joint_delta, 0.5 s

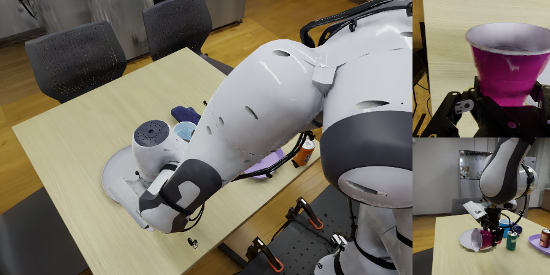R joints 56 18 -27 -140 13 160 102, 456 221 142, 9 -1 -100, 99 9 9, 68. Camera 79 390 907, 48 -42 -77, -66 -75 0

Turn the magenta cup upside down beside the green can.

R716569293518230363736501
